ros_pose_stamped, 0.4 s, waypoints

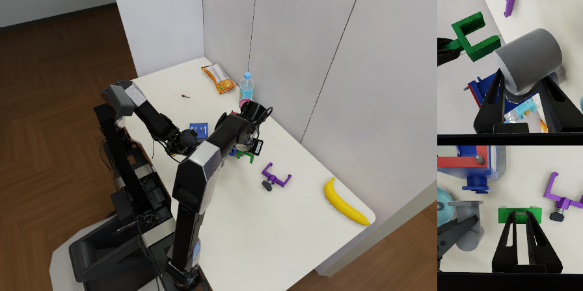R 355 -150 157, 41 28 -87, 57 -82 1, 14. L 296 -87 98, 83 -33 -45, -30 41 -86, 36. Camera -15 -563 831, 34 54 -77, 85 -53 0
right_pose: {position: {x: 0.3551, y: -0.1503, z: 0.1568}, orientation: {x: -0.923, y: -0.289, z: -0.244, w: 0.073}}
right_gripper: {position: 0.0138}
left_pose: {position: {x: 0.2958, y: -0.0871, z: 0.0984}, orientation: {x: -0.377, y: 0.763, z: -0.389, w: 0.353}}
left_gripper: {position: 0.0360}

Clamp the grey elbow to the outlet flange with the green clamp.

right_pose: {position: {x: 0.3564, y: -0.1345, z: 0.1635}, orientation: {x: -0.922, y: -0.285, z: -0.252, w: 0.072}}
right_gripper: {position: 0.0000}
left_pose: {position: {x: 0.3020, y: -0.0902, z: 0.0804}, orientation: {x: -0.374, y: 0.762, z: -0.389, w: 0.358}}
left_gripper: {position: 0.0000}
